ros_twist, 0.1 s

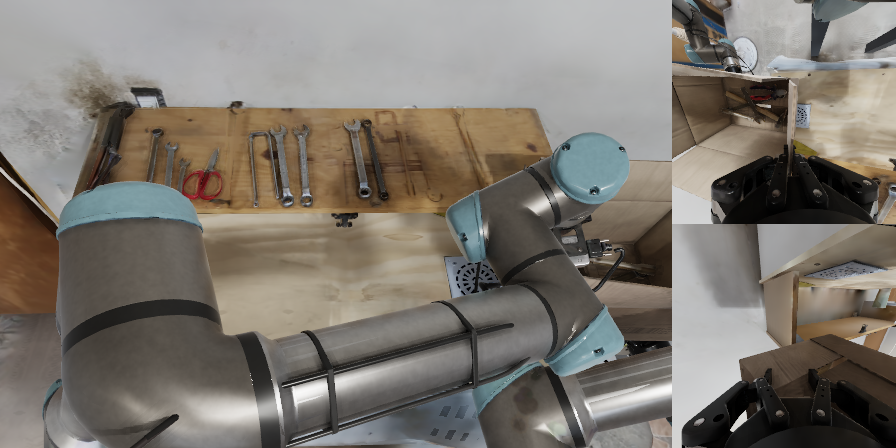R 414 -617 179, 82 42 37, -46 89 0, 62. L 417 -354 414, 33 -25 -91, 1 97 -26, 4. Camera -7 12 1068, 55 -3 -83, -2 -100 3

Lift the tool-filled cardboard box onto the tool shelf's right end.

right_twist: {linear: {x: 0.031, y: 0.001, z: 0.226}, angular: {x: 0.00, y: 0.00, z: 0.00}}
right_gripper: {position: 0.062}
left_twist: {linear: {x: 0.033, y: 0.012, z: 0.221}, angular: {x: -0.16, y: 0.03, z: 0.00}}
left_gripper: {position: 0.000}
